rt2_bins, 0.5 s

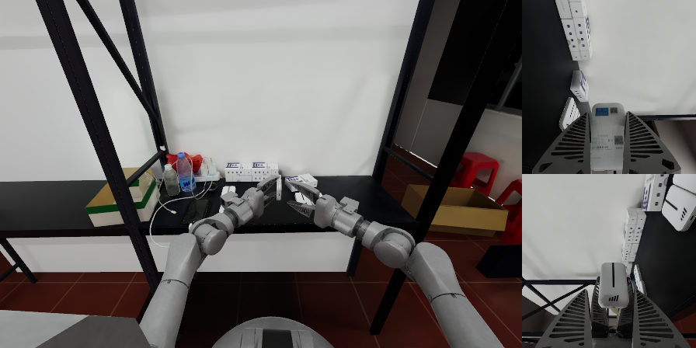R 395 -53 150, 71 71 1, 1 0 -100, 75. L 454 9 143, 83 -56 -1, 1 -1 100, 62. Base. Camera -241 27 557, 89 4 -46, 5 -100 -1

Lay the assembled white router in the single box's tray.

0 128 131 128 128 128 128 93 128 128 129 126 128 128 137 128 128 128
